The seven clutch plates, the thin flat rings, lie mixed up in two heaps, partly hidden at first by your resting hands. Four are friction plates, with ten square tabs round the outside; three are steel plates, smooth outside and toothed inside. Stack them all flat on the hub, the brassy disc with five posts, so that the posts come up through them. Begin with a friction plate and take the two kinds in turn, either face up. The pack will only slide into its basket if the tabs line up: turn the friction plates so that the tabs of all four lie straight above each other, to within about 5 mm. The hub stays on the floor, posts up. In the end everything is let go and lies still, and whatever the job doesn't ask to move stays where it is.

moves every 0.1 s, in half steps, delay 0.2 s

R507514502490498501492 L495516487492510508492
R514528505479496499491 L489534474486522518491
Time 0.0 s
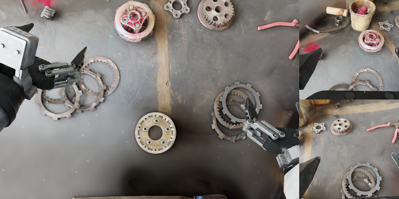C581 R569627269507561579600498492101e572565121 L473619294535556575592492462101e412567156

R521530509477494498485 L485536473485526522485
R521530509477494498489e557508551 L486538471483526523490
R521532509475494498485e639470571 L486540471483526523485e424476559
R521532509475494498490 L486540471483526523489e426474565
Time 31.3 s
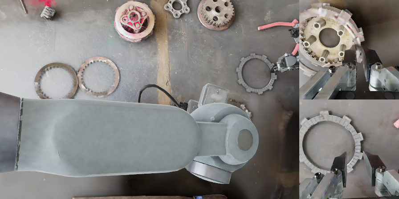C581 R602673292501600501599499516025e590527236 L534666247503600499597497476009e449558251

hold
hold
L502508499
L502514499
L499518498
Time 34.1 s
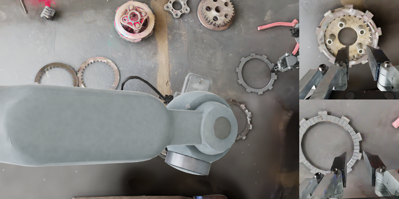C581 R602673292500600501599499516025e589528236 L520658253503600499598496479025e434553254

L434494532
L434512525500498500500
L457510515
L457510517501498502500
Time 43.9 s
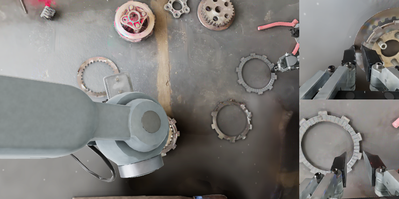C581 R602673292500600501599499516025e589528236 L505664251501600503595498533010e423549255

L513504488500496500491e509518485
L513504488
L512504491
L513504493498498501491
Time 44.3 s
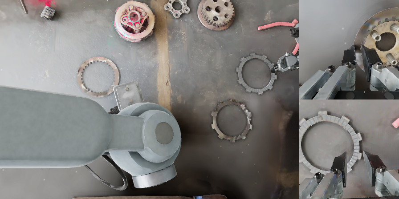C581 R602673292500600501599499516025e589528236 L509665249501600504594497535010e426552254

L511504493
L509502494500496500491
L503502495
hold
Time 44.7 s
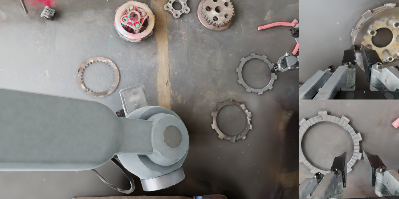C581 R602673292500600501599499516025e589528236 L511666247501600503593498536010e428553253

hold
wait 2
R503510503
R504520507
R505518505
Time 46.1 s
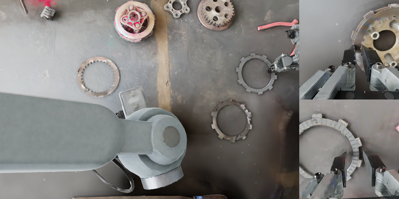C581 R602678293500600501599500516025e584537234 L511670248501600503593498537010e429554252

R499504496
R499504496
R499504496
R499504496
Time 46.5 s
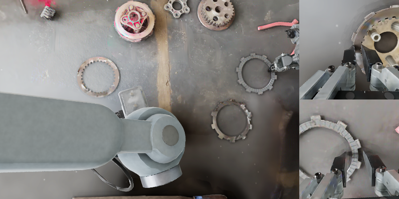C581 R602678294500600501599499515025e583539234 L511670248501600503593498537010e429555252

R499504496
R499504496
R499504496
R499504496
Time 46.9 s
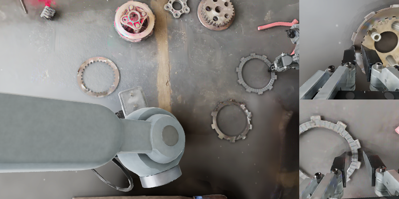C581 R602678294500600501599499516025e582539233 L511671248501600503593498537010e429555252

R499504496500500500475 L500500500502500499516
R498504494500500500475 L500500500502500499516
R495504495498500501484 L499482498500500500513
R495502497498502501492 L500466500
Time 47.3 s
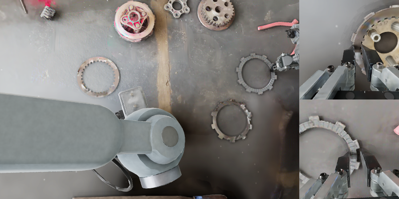C581 R603678294501600501599499516009e583539234 L511671248502600504593497536021e429554252

R499490498500500500492 L485458522499504498500
R499478498500500500492 L469456541499508498500
R498468501 L455458557502510499500
R498472509 L475468538502508499500
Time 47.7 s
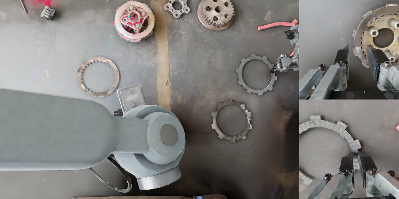C581 R602678292501600500599499516009e585536234 L507664251502600503594497534025e426551254

R478470493502504501492 L480488528502506499500e479490499
R459462476502508499493 L481502523500508500500e482496496
R440454468499510502492 L471508530501510502500
R446468477499506504492 L479506524501506502500
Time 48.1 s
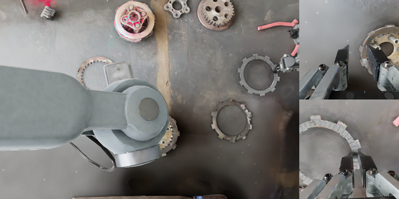C581 R600672290503600501599497512009e591525236 L503661257502600503596497527025e420547256

R455468477501506502492e513444509 L480504526502506499500
R456460472500508500492e513436509 L476506527500508500500
R450452468500508500492 L468508535501510502500
R463468477 L480506528502506501500
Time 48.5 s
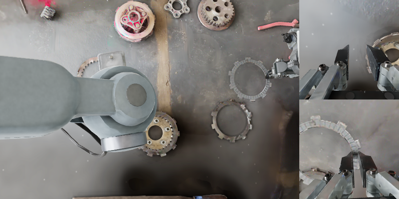C581 R589665285501600500600499506009e597513237 L499662261503600502598497521025e418545256

R461468477501506502492 L480506526502506501500
R454460475500508500492e507452502 L478506526500510500500
R445452471500510500492e507446502 L468508535502510499500
R461466479 L476506527502506501500
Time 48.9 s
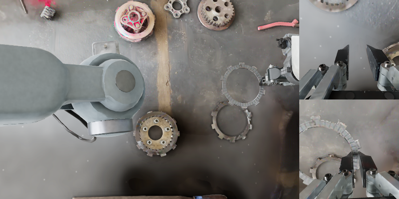C581 R581659279501600500600499500009e599504237 L495663265503600502599497515025e416543257

R460490475501506502492 L477506523501506502500
R453506471502510499493 L478506528500510500500e489498497
R438512462500510500492 L470506537502510501500e486496495
R456510472 L477504524
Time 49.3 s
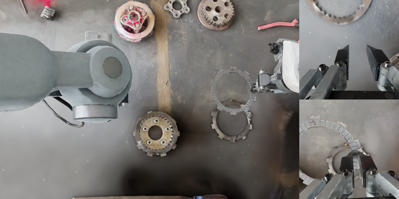C581 R571657273501600501600499494009e600501237 L490665271503600502600497507025e414542257

R457508476500504500492e510520491 L483504523500506500500
R454510473502510499492e515528486 L479506530500510500500
R434514459501510502492 L467508540502510501500
R457508472501506502492 L476506525
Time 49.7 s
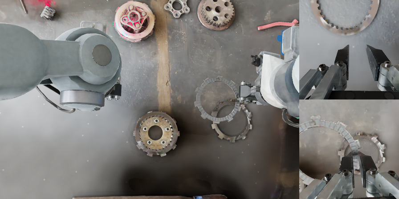C581 R563659268501600501599499490009e600504237 L487666275503600502600497502025e413541257

R457506476500506500492e509528487 L477506523500506500500
R452510473500510500492e512540482 L478506526500510500500
R434516461501510502493 L466508538502510501500
R459508476501506502493 L478504526
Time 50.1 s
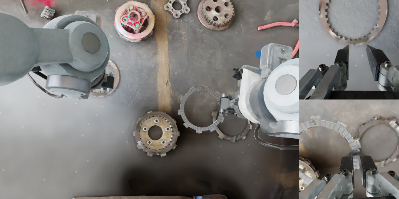C581 R552662261501600500599499483009e601510235 L483667280503600502600497495025e412539258

R457506476500506500492e503534487 L477504524501506502500
R452510473500510500492e504546482 L476506527500510500500
R438514460499510502492 L472508534502508501500
R460508475500508500493 L476506525502504501500
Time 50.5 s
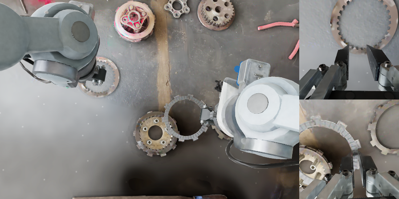C581 R543665256501600500598499479009e600517233 L480668284504600501599497489025e411538258

R467504484e500532485 L482504519501506502500
R469506485500506500492e503536481 L484502519500506500500
R468506481501508502493 L485502521502504499500
R479504489 L486502516502504501500
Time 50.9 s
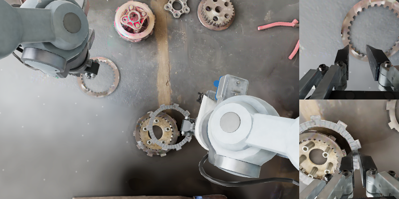C581 R536667250501600500597499475009e599524231 L476669288503600502599497485025e411537259

R481502492500502500492 L487504512e507484513
R486500495e501522487 L490502511500502500500e508482514
R487500497502504499492e504524482 L493500512
R491502496 L491500513501502502500
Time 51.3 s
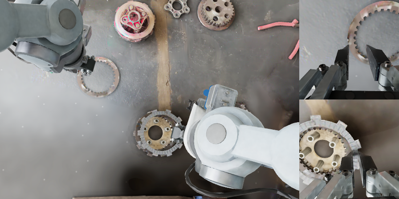C581 R531668248500600500596500473009e599528230 L474670289503600502599497483025e412535260

R491500496 L492500510
R491500498499502498493 L494500510502504499500
R492498500 L496500507e507484511
R497498503e503512489 L495500503e507486511
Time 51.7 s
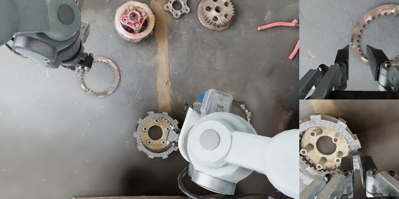C581 R529668246501600500596500471009e599531228 L473670291503600502598497481025e412534261

R504498507e507508488 L498498507
R503498505
R506498507
R506498509
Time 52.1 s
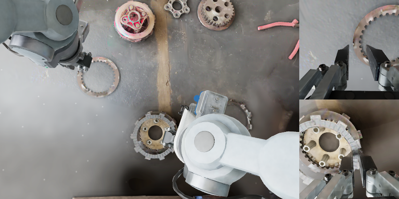C581 R528669245500600500596500471009e599533227 L472670291503600502598498481025e413532262

R506498507
R505498505
hold
hold
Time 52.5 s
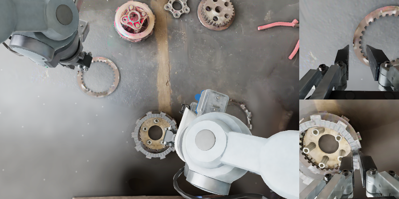C581 R529668246501600500595499470009e599533227 L472670291503600502598498481025e413532262

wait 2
R503504503
R508510506
R505514505 L500510500
R502514499 L501518498
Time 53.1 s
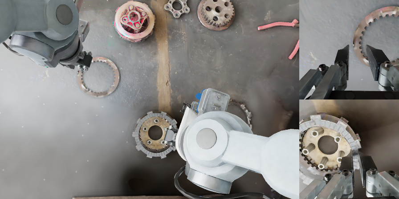C581 R530669247501600500595499470009e599533227 L472670292503600502598498481025e413532263

R497512497 L499522496e519502508
R497510497 L497520497e519500508
R497510497 L496514501
R497510497e498516492 L496514501
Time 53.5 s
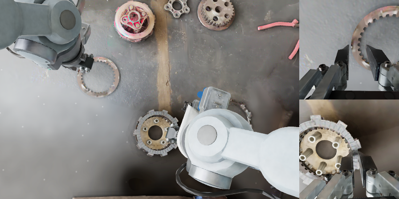C581 R530671248501600500595499470009e598534226 L473674291503600502598497481025e416533263

R497510495e497516490 L499516498
R498506494 L497514497
R501504498 L497506497
L497504497e505496505
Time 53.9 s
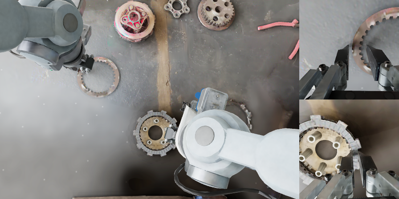C581 R530672247501600500595499470009e598535226 L473676292503600502598497481025e417534263

L497504497e507496504
L497504497
L497504497
L497504497
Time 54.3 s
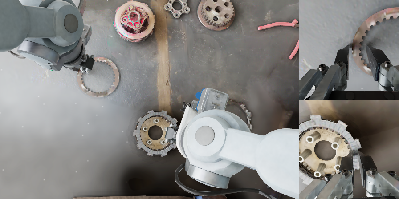C581 R530672247501600500595499470009e598535225 L473676292503600502598497481025e418533264

L497504497
L497504497
R498500501499498498518 L497504497498498501475
R498500501499498498518 L497504497498498501475
R498486499500500500514 L499504496500500500484
R502472499 L501502496500500500491
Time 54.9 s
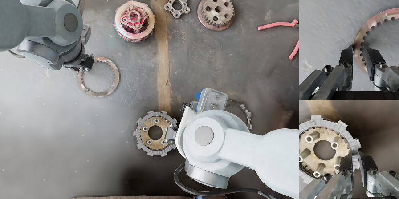C581 R530672247501600500596499471022e599535225 L473676292503600502598498482010e418533264

R531478506500494500500 L501484496498500501491
R556494516500490500500 L498466494498500501491e488470509
R551502512499494498500e525492483 L500470500e490472511
R540502510501496498500e520496482 L516470483502494499491
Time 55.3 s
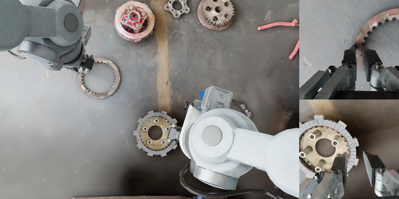C581 R536669248501600500597499475025e602532224 L473673291503600502598497481010e417532264

R535502507500494500500 L533466458500486500491
R548504508500494500500 L547458444498486499491
R537502509 L538468463499490498491
R537502509499496498500 L534468464499490498491
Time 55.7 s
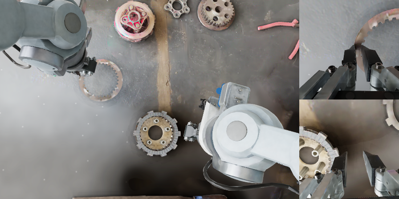C581 R542670250500600500598500478025e605530222 L477667285502600502599498489010e415529265

R539502508500492500500 L535464460500486500491
R554504515501492498500 L547456451499484498491
R539502508 L536468464499490498491
R540502510499494498500e515496486 L537490459498490499491e501524489
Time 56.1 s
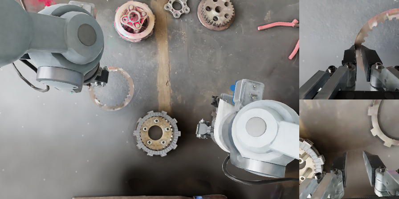C581 R551671251501600500598499483025e609528220 L485660277502600503600498500010e415530264

R551504512500492500500e520494480 L541506452498482501491e510542483
R553504513500494500500 L547510444498484499491
R553504511500494500500 L545510445498484499491
R555502514500492500500 L546510447499480498491
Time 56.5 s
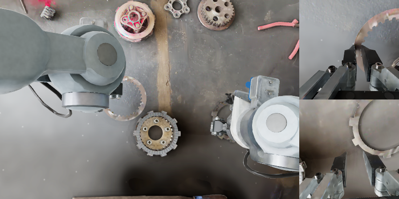C581 R558671253501600500599500487025e611526218 L492661270502600503600498509010e417534263

R557504512499494498500 L544508447499484498491
R555504514501494498500 L544508445498484499491e519546477
R553504513501492498500 L543510450498482501491e518550473
R554502511499494498500 L543510450498484499491
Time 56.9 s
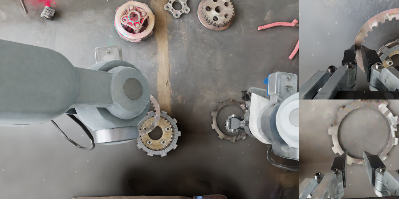C581 R567672255500600501600500493025e614524216 L499663261501600504598498522010e421541261

R533500508 L525506471498492499491
R529500509499496498500 L515504479500492500491
R524502506 L516504481500490500491
R529502507501496498500 L522504474498492501491
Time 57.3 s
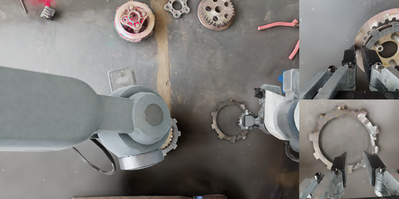C581 R575672256500600500600500497025e615523215 L505664254501600504595497530010e425547257

R524500506 L517502479498494501491e508522483
R519500503e495486514 L512502484500496500491e504520482
R516500504500498500500e492484519 L509502485500494500491
R514500507 L511502487
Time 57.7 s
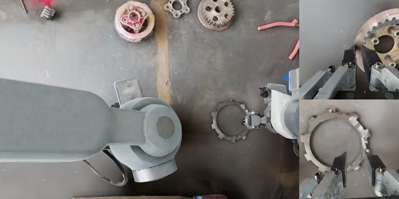C581 R579673257500600501600500498025e615522216 L509665250501600504594498534010e427550255

R514500507 L513500486498496499491
R514500505499498498500 L511502487498496501491
R509500504 L506502492
R505500505 L503500495
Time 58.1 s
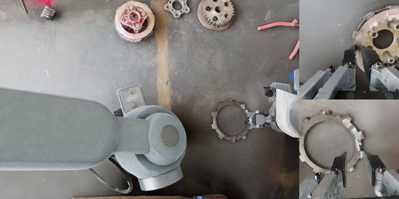C581 R581673257500600500600500499025e615520217 L511666248501600503593498537010e428552254

Re495492512
Re495492512
hold
hold
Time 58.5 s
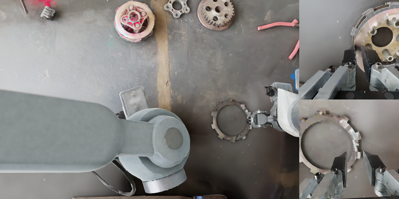C581 R582673257501600500600499500025e614520218 L511666247501600503593498537010e429553254

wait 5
R503510503
R503518505
R503520503
R500516500 L501506502
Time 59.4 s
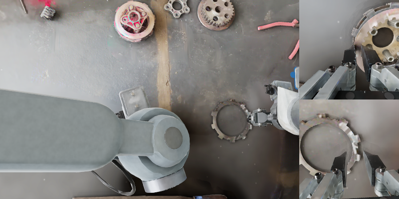C581 R582674259501600501600499500025e613520219 L511666247501600503593498537010e429553253

R500514500 L501512502
R498514499e489502513 L501516504
R499514498e488500516 L502516501
R501512498 L502516501502500499491
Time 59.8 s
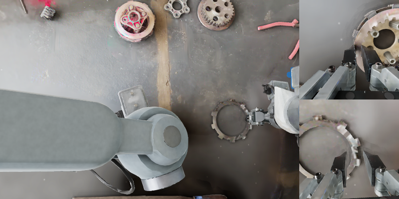C581 R582677259501600500600499500025e611522221 L511668248501600503593498538010e429553253

R504506499 L502510501
L502504499
hold
hold
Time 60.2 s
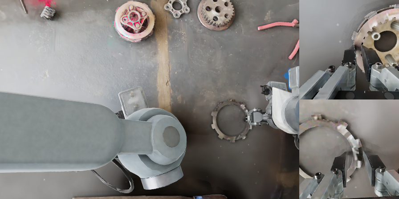C581 R582678259501600500600499500025e610522222 L511669248501600504593498538010e429554252

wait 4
R500504500500498500475 L500500500500500500516
R500504500500498500475 L500500500500500500516
R498502499501500502484 L500490500500500500514
R499502496501500502493 L500478500
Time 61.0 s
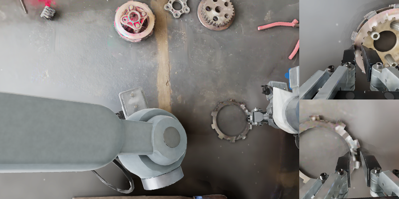C581 R583678259501600500600499500009e610522222 L511670248501600504593498538021e429554253

R499490496500500500493 L475466507
R499478496500500500493e505476505 L450460513
R498470501e508468506 L436458517
R503476503 L463468508
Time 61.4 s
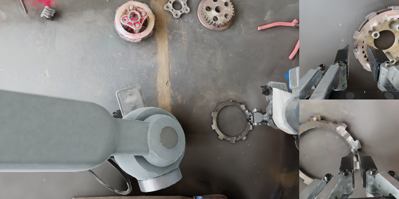C581 R582677258501600500600499500009e610521222 L506664250501600504593498538025e424551254

R461462492500506500493 L447458512499502498519e435476490
R423446481500514500493 L422444518499502498519e409462483
R387432480501516504493 L401434524500498500533
R387432478501516504493 L410432521499500498523
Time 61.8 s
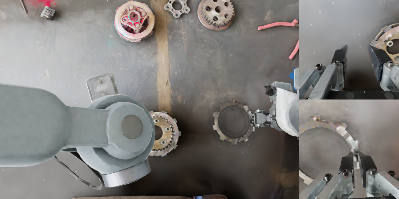C581 R577670257502600500600498495009e612516223 L493656253501600504593498538041e411544253

R401464478501512502493 L448452514499502498534
R412494482499510502493e489534499 L483476505499502498523
R421512481499510502493e485548498 L503488495499502498514
R449508488501508504493 L498494501
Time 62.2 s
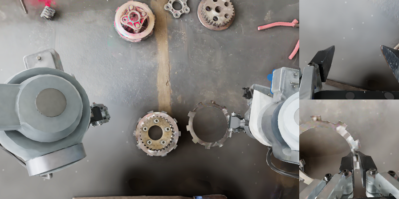C581 R556663253502600500599498483009e611516223 L481647256502600504593497537081e397536250

R449508488501506502493 L498492501500500500520
R441510488500510500493 L496490501500500500519
R426512484501510502493 L494490502500500500514
R450508490501506502493 L496494501
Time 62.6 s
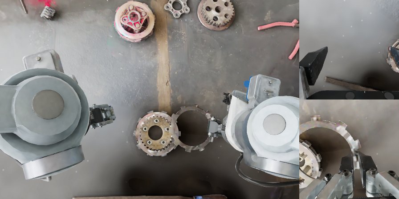C581 R545665250501600501597499477009e608523224 L481646256502600504593497537099e397535250

R460508490498504501493 L496494501
R463506493500506500493 L498494501
R464506495e488528495 L498494501
R472504495500504500493e494526491 L498494501
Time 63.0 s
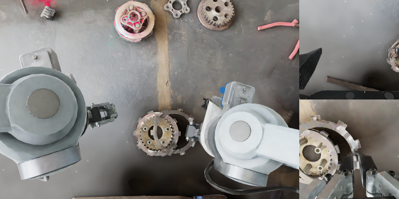C581 R538666249501600500596499473009e604527226 L480645256502600504593497537101e396535250

R474504496 L498494499
R479502499501504502493 L498496501
R484502500 L498496501
R485502498 L498496501
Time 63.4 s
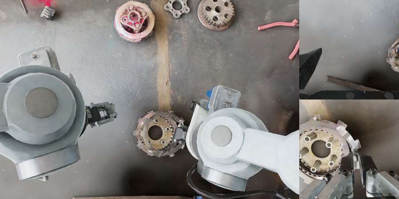C581 R533667248501600500596499471009e602531225 L480645256502600504593497537101e396534250

R483502498500502500493 L496496501
R485502498
R490500501500502500493
R497500503e502508491
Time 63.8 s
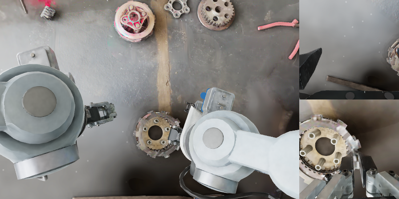C581 R530668247501600500595499470009e600533225 L480644256502600504593497537101e396534250

R499500504e504508491
hold
hold
R501498504
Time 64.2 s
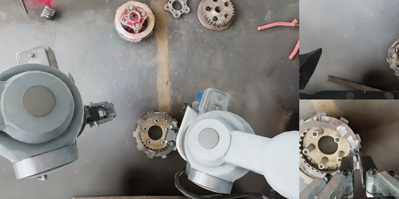C581 R529668247501600500595499470009e600534225 L480644256502600504593497537101e395534250

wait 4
R501506502
R501512502
R500516500
R497516497
R497510497
